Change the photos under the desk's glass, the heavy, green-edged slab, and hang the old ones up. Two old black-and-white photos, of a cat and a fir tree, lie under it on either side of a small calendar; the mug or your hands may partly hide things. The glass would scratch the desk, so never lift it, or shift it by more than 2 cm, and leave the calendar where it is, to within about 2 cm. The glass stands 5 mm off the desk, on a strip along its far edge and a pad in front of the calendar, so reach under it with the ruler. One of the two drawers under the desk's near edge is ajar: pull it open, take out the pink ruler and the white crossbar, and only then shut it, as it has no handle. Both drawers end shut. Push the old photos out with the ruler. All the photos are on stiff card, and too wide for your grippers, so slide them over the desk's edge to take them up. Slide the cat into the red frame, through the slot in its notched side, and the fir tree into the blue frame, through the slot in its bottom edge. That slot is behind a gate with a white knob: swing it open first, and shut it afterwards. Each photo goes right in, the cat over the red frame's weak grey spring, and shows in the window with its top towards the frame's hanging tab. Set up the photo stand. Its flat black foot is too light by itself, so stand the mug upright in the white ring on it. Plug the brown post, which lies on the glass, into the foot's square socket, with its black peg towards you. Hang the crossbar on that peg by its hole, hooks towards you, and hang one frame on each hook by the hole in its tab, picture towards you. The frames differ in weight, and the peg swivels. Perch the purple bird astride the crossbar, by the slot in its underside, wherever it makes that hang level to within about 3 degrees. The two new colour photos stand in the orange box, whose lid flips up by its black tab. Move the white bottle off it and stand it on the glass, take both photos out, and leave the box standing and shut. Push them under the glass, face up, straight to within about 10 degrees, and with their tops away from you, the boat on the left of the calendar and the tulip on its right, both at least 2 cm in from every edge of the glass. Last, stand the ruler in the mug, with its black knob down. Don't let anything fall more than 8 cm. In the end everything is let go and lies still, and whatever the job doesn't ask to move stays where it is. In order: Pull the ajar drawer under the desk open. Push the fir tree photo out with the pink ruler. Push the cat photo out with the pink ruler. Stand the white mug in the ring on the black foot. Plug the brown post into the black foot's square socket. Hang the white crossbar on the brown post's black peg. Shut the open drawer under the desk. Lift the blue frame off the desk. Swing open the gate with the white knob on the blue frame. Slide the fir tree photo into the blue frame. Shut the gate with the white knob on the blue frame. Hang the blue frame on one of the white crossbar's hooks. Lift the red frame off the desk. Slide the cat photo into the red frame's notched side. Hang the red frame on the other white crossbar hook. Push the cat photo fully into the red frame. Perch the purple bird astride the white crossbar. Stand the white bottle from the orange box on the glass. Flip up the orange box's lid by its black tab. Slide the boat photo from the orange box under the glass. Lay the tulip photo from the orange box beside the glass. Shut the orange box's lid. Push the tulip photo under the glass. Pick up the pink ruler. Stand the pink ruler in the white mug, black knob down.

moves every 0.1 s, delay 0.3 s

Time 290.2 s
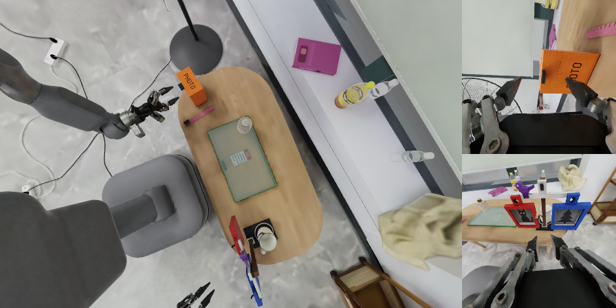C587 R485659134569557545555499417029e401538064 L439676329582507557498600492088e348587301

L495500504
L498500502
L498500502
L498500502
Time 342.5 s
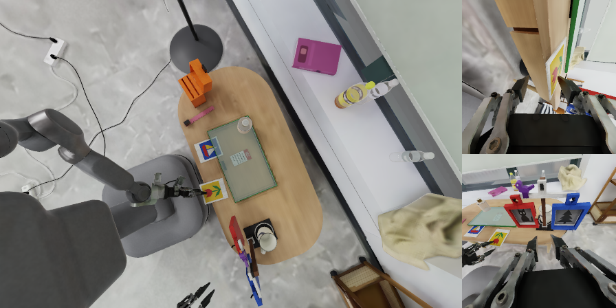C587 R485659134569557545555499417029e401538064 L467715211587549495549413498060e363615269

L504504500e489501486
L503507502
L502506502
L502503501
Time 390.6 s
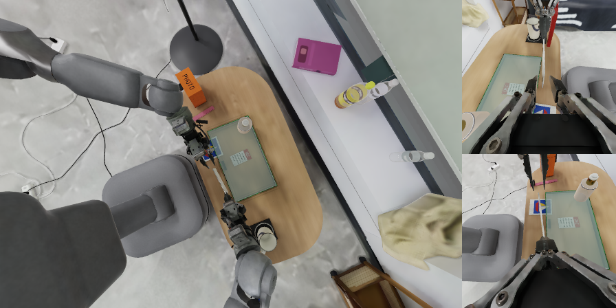C587 R494669219471580552588500548003e490579097 L481665244538565434413501450026e368589309

L503504495
L503505494
L503506495
L502505496
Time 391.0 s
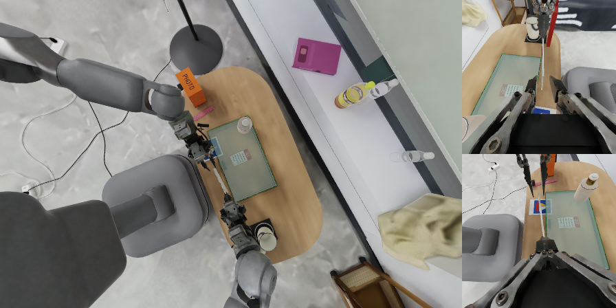C587 R494669219471580552588500548003e490579097 L482668242538564434413501451026e368591308

L501502498
hold
hold
hold
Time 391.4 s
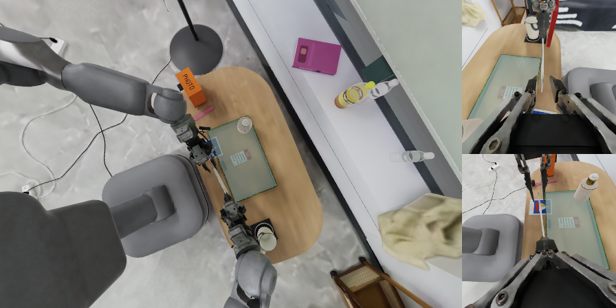C587 R494669219471580552588500548003e490579097 L483669240538564434413501451026e370593307

L501501500500500500475
L500501500500500500475
L500500500500500500484
hold
hold
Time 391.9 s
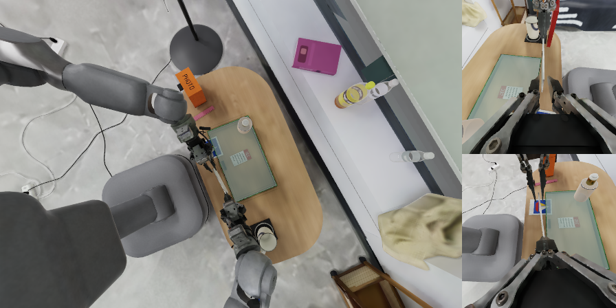C587 R494669219471580552588500548003e490579097 L483669240538564434413501450010e370593307

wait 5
R500500500500500500524
R500500500500500500524
R500500500500500500519
R500500500500500500507
hold
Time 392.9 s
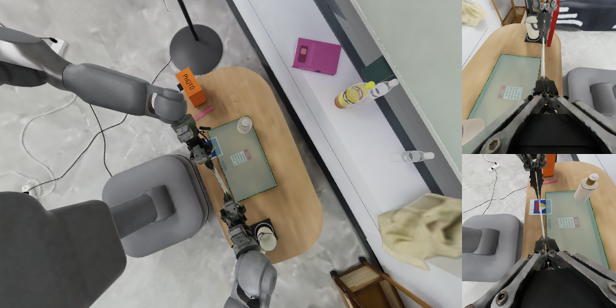C587 R494669219471580552588500548012e490579097 L483669240538564434413501450003e370593307

hold
hold
hold
R504488492
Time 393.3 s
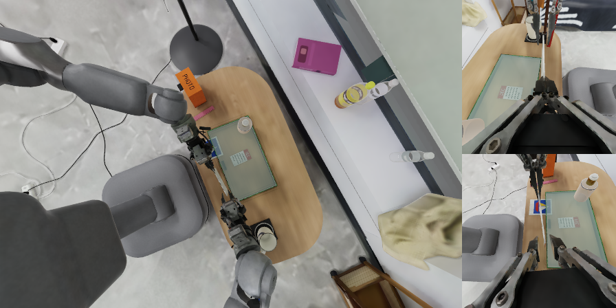C587 R494669219471580552588500548025e490579097 L483669240538564434413501450003e370593307

R508476484
R510477485
R510476486
R509473483
R511477486
R506489494 L498498497495497502498
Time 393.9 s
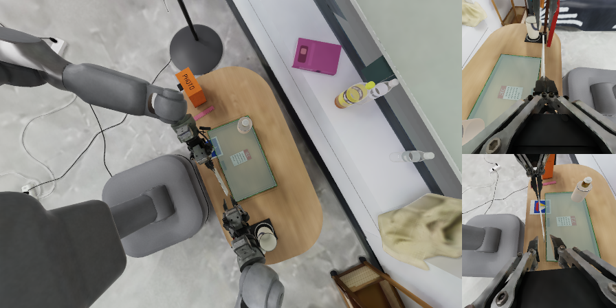C587 R497662214471580552588500548025e490574093 L483669240538564434413501450003e370593307

R500497499 L496497494490494504498
L493499495487491505498
L493499494486489506498
L493503494486489507498
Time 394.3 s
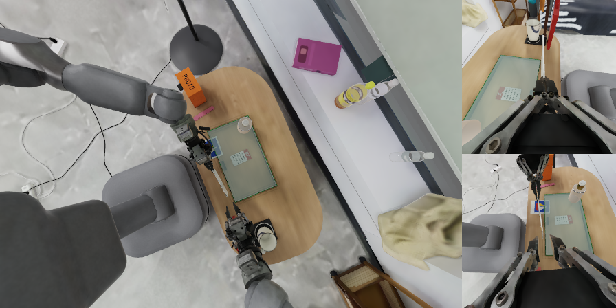C587 R500656210471580552588500548025e489570089 L483668238539562431414497448003e369593306

L493505493486489506498
L493510494486489506498
L492513494485489507498
L493514494485489507498
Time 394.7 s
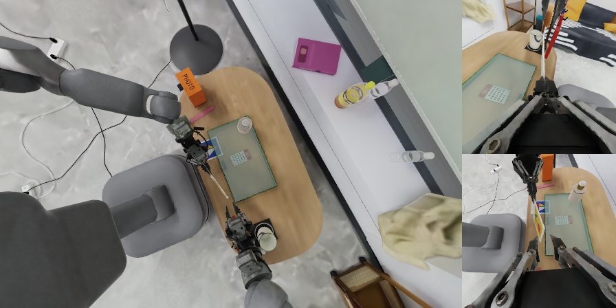C587 R499655210471580552588500548025e489569089 L480667235545550426424478439003e364595302

L492515494486489506498
L492515494486489506498
L491515494485489507498
L492515494485489507498
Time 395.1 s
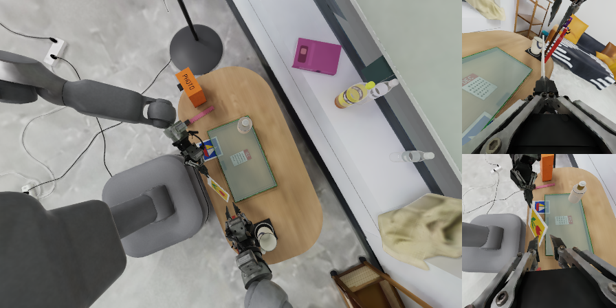C587 R499655210471580552588500548025e489569089 L478671232553537424436459435003e359598296

L492516494486489507498
L492516494486489506498
L491515493485489506498
L491516493485489507498
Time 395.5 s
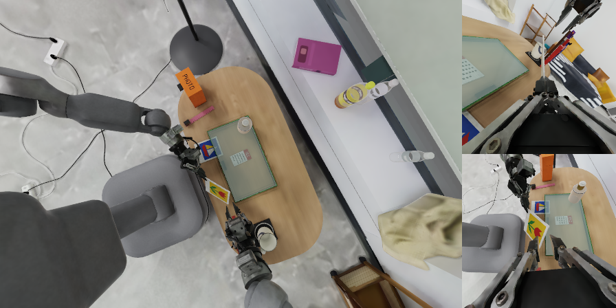C587 R499655210471580552588500548025e489569089 L475675229562526426451440437003e355603288

L491516494486489507498
L492515494486489507498
L491515494485489507498
L491515493485489506498e494509469
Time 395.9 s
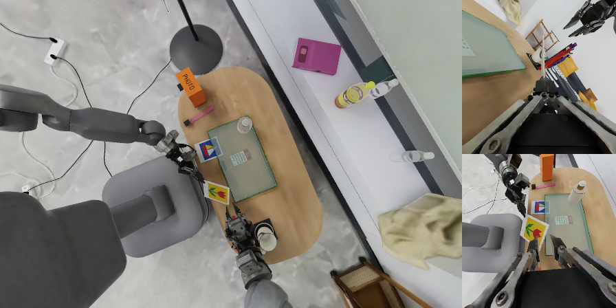C587 R499655210471580552588500548025e489569089 L473680226572515432466423446003e352606279

L491516493486489507498e495508469
L491516494485489507498
L491516494485489506498
L491521493485489507498
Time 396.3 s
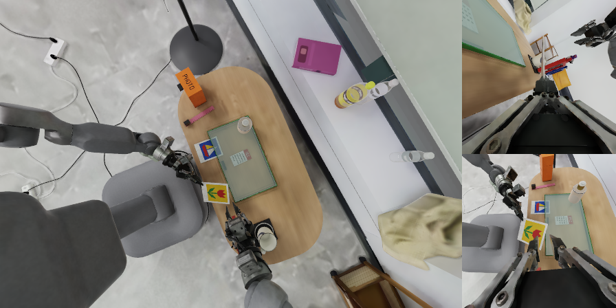C587 R499655210471580552588500548025e489569089 L470684223581508442480411460003e350610268

L490523492485489507498
L491524494487491507498
L492523495490493506498
L495518497492494504498
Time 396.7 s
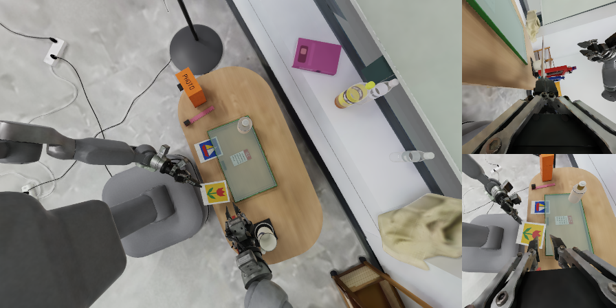C587 R499655210471580552588500548025e489569089 L468690220589502454492403479003e351613257

L497513498494495503498
L498511499496496502498
L498510499496497502498e508503501
L499509499496497502498e508503502
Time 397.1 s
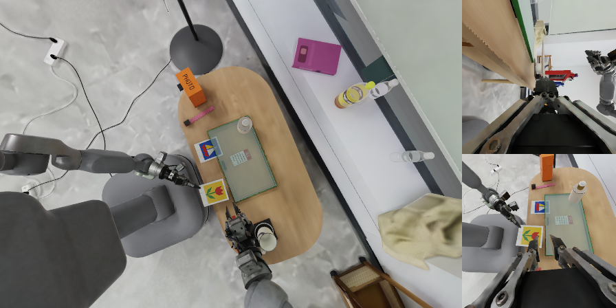C587 R499655210471580552588500548025e489569089 L465697218593502463500400493003e354615250

L497508496497499501498
L497509497497498502498
L498509497496497502498
L499505498498498501498
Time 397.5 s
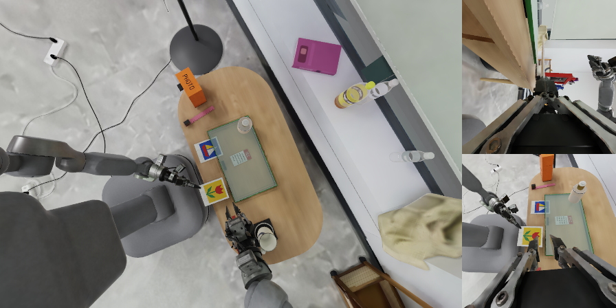C587 R499655210471580552588500548025e489569089 L465700217594502467502400499003e356616248

L499503500
L500501501e502500506
Le502500506
L500501498
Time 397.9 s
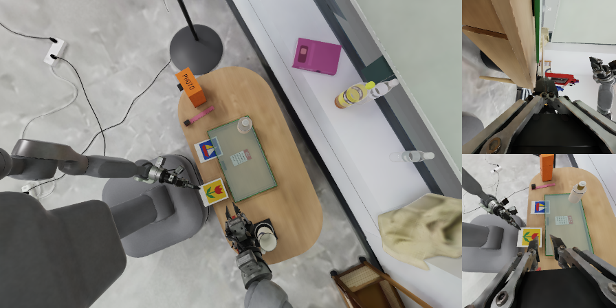C587 R499655210471580552588500548025e489569089 L464702216595503469504400503003e358617247

hold
hold
hold
hold
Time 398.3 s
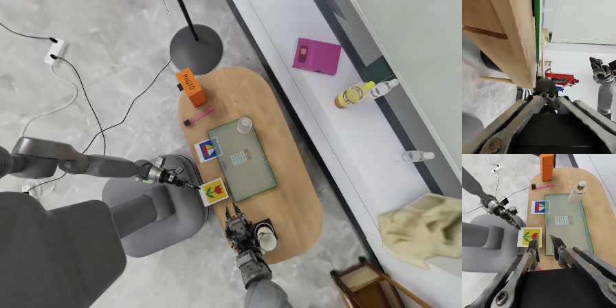C587 R499655210471580552588500548025e489569089 L464703216595503470504400502003e359618248

L499507501
L499511500
L500511499
L500509498
L500508499
L500508499
L500508499
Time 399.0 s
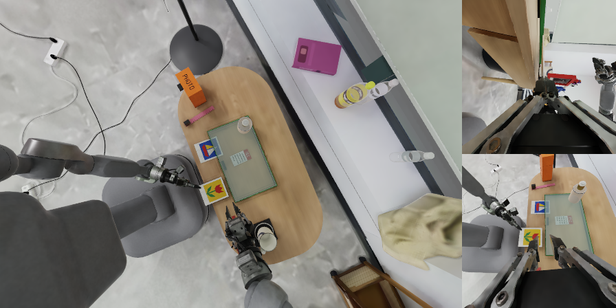C587 R499655210471580552588500548025e489569089 L464706217595503470504400502003e363619247

L500505499e509502505
L501503500e506501506
L501503498
L501502500
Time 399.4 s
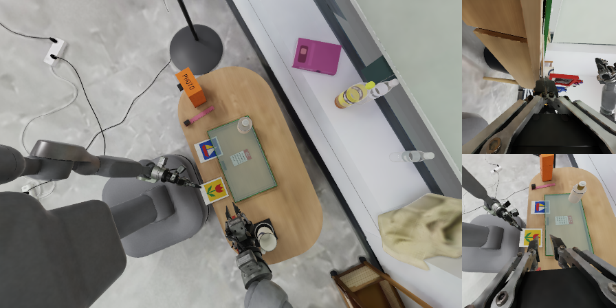C587 R499655210471580552588500548025e489569089 L464709217596503471504400502003e367620246

hold
hold
hold
hold
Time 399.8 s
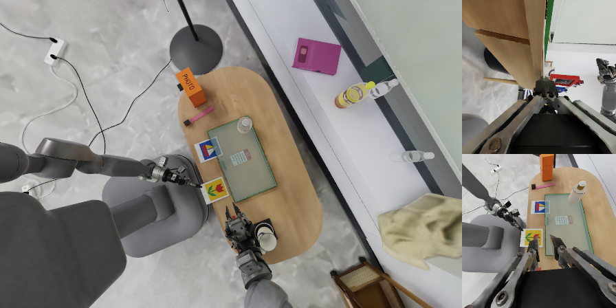C587 R499655210471580552588500548025e489569089 L465709217595503470503400502003e369621248

L500501499500500500540
L499501499500500500540
L500499500500500500540
L501498500500500500532
L500498501500500500520
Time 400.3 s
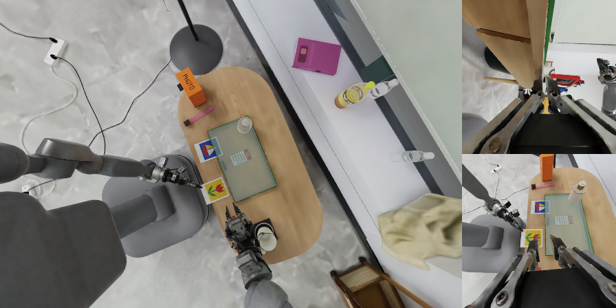C587 R499655210471580552588500548025e489569089 L464710217595503470504400502019e369621248

L499499502500500500510
L499500502
hold
hold
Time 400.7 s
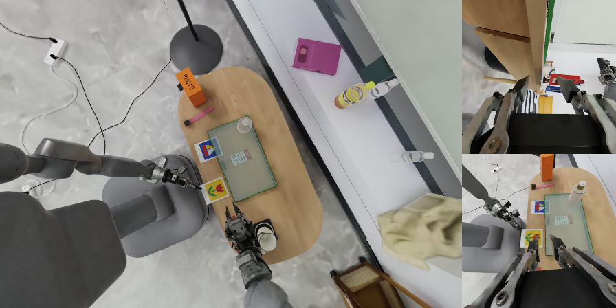C587 R499655210471580552588500548025e489569089 L465710216595503470504400502058e369621247

hold
L502500499502500504500
L503502497504500509500
L504497495504500512500
L507495494505500513500
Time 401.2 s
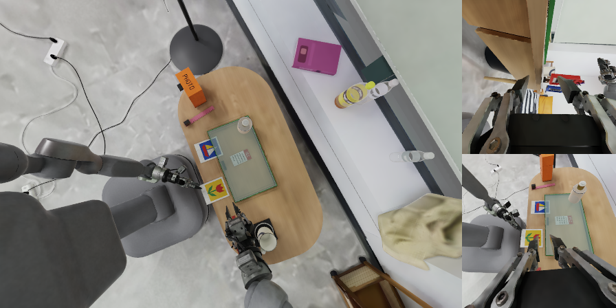C587 R499655210471580552588500548025e489569089 L465711216595505470506400502059e367620248

L508491493505500512500
L508493493505500513500
L508494493506500514500e482489512
L509494494506500514500e488492511
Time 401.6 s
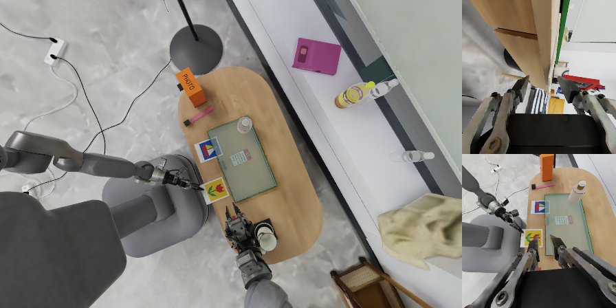C587 R499655210471580552588500548025e489569089 L465714215592527470527404494059e354615252

L508495492504500510500
L507497494502500507500
L504500497502500505500
L505500498
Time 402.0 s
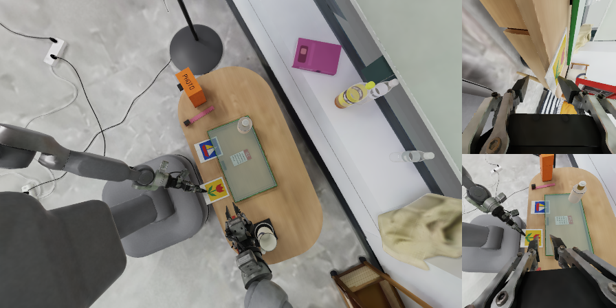C587 R499655210471580552588500548025e489569089 L468715213583549474547413486059e347611255

L504503499
L503506501
L502506501
L502503500
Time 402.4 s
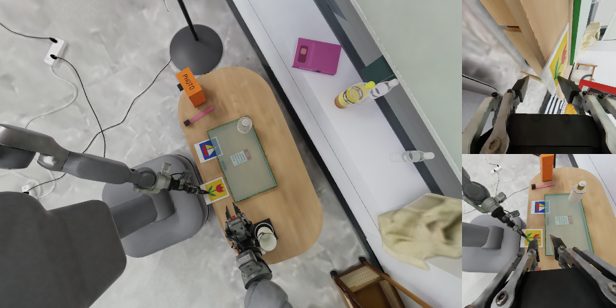C587 R499655210471580552588500548025e489569089 L469715212580555475552416485059e347611255

hold
L498502500
L498502500
L499502500e502500505
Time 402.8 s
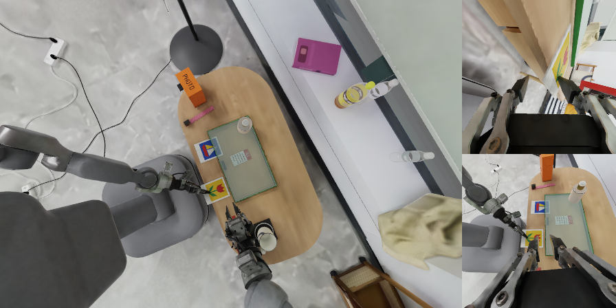C587 R499655210471580552588500548025e489569089 L470716212580554475552416485060e349612255

L499501500e502500505
L498502501
L498502501
L498501501
L498501501
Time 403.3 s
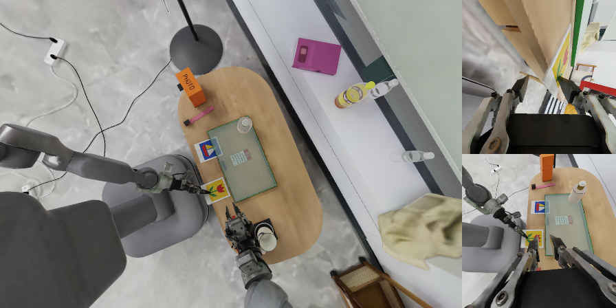C587 R499655210471580552588500548025e489569089 L471716212580554475552416485060e350613256

L498502501
L498502501
L498501501
L498501501
L498502501
L498501501
L498501501
L498502501
L498501501
L498501501
L498502501
L498501501
L498501501
L498502501
L498501501
L505501504
L512502507
L516501509
L517501510
L510497507
L503492505
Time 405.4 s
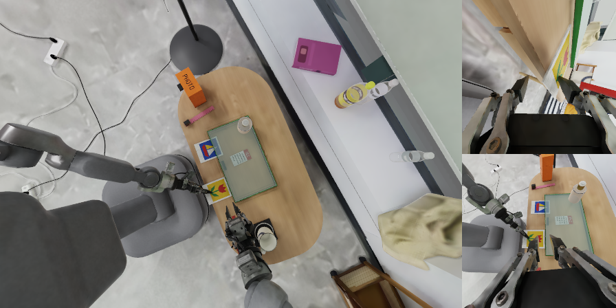C587 R499655210471580552588500548025e489569089 L473716212580554474552416485061e351613256

L493492499
L488495497
L486498495
L492498497
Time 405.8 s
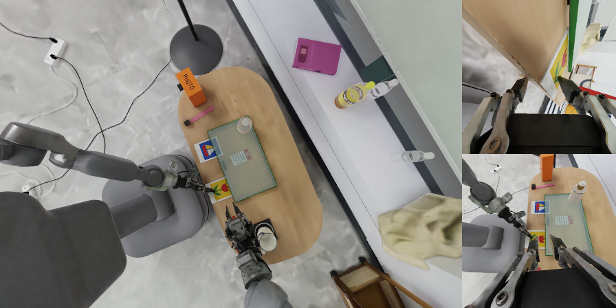C587 R499655210471580552588500548025e489569089 L476715214580555475552416484061e352614257

L494497497
L494497498
L492498497
L492498498
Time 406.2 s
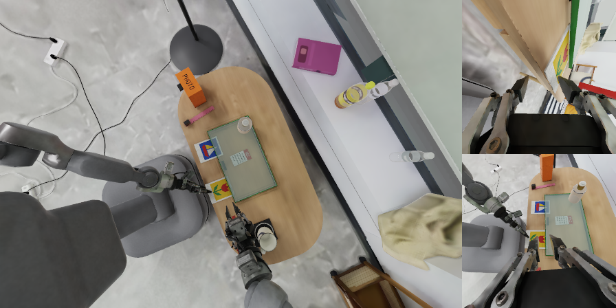C587 R499655210471580552588500548025e489569089 L472715213580555475553416485061e349612257

L492498498
L493498497
L496498498
L499498499e500499505
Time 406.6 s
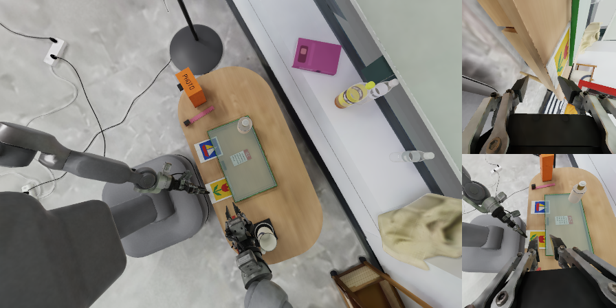C587 R499655210471580552588500548025e489569089 L470715212580555475553416485061e348611256

L500498501
L501497500
L501497501
L501498501
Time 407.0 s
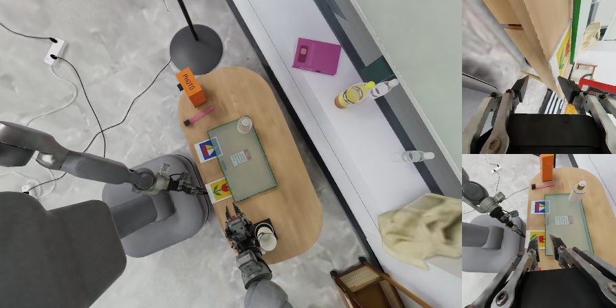C587 R499655210471580552588500548025e489569089 L468715211580555475553416485061e347611257

L501498501
L501498501
hold
hold
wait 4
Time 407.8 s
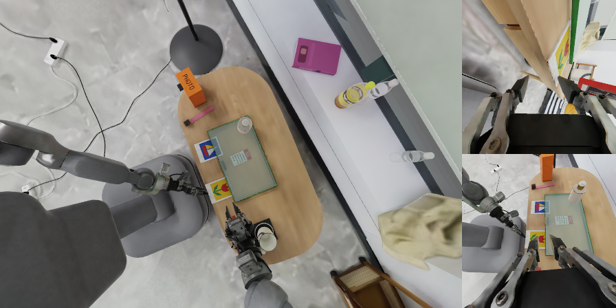C587 R499655210471580552588500548025e489569089 L468714211580555475552416485061e347611257

hold
L500501498500496500518
L500502497500491500518
L499504492499488500513
L498506493499486500500
L499509495499489501500
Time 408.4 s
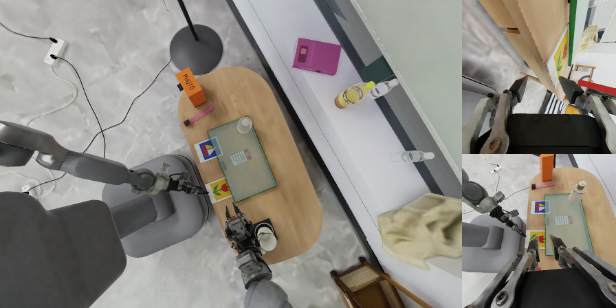C587 R499655210471580552588500548025e489569089 L469714212581554479552416486069e347611255

L499510496499493501500
L500508501500495501500e507504499
L500508501e508505506
L502507499
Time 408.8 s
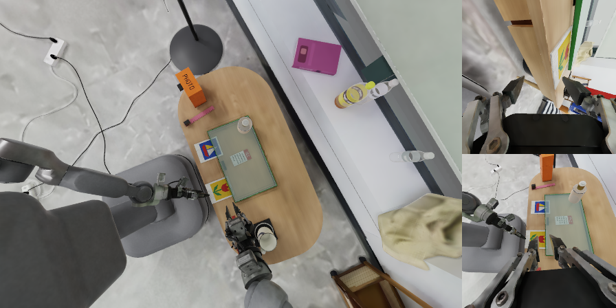C587 R499655210471580552588500548025e489569089 L469715209584554491554416496078e347612245

L502509501
L501506500
L501502499
L500502499e504502505
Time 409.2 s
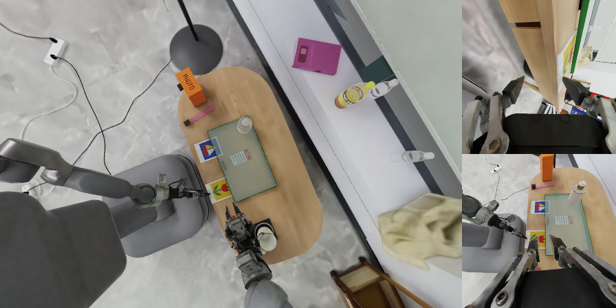C587 R499655210471580552588500548025e489569089 L470718210584554494554416498078e350613246

L500502499e504502505
L499502499
L498502500
L498502500
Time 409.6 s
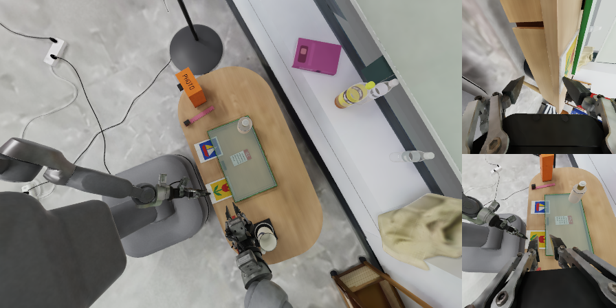C587 R499655210471580552588500548025e489569089 L470719210584554494554416498078e351614246

L499502500
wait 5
L506501503
L513501506
L518501508
L518501509
L518501509
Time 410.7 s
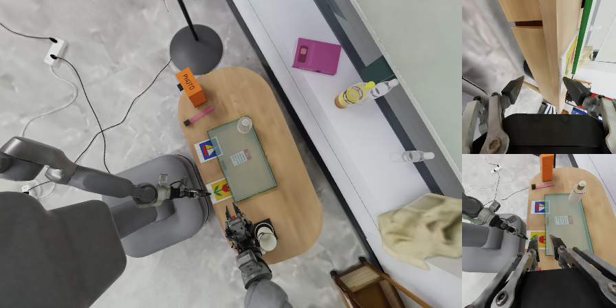C587 R499655210471580552588500548025e489569089 L472719210584554494554416498079e352615247

L518501509e515505510
L518500510e516505512
L517500509
L510496506
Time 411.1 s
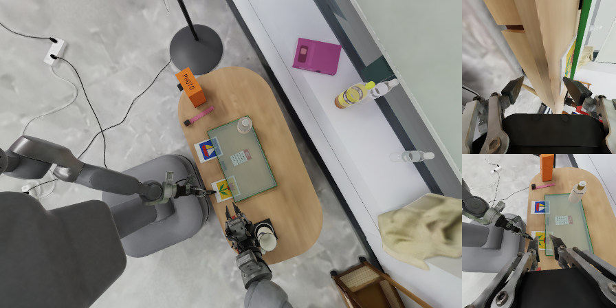C587 R499655210471580552588500548025e489569089 L479719212584554494554416498079e356616248

L504491502
L488491496
L479492490
L476496487e488494503
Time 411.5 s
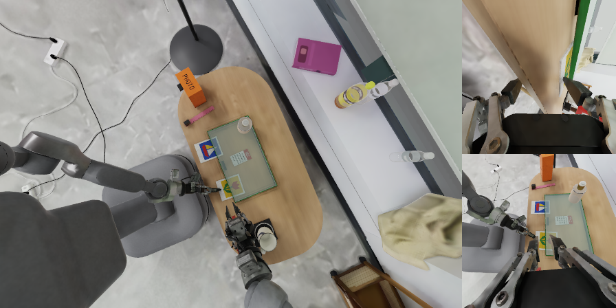C587 R499655210471580552588500548025e489569089 L483719215583555494555416498079e359617252

L488496492e495497505
L492495493
L491495494
L489497493
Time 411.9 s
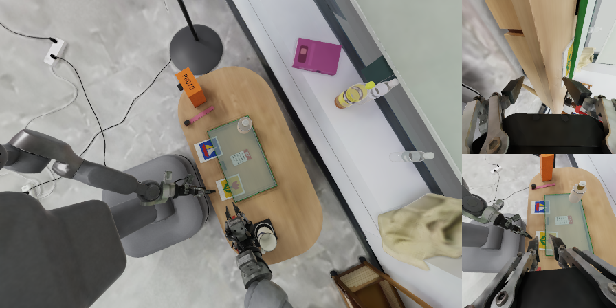C587 R499655210471580552588500548025e489569089 L476718213583555494555417498079e355616252

L491497495
L494496496
L495496496
L495495495
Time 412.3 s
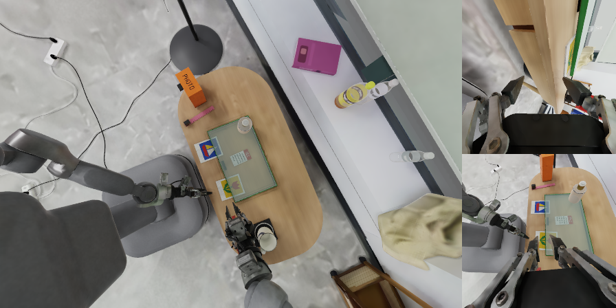C587 R499655210471580552588500548025e489569089 L472717211583555494555417498079e353615253

L494496495
L496496496e499499504
L499496498e501500504
L502496499
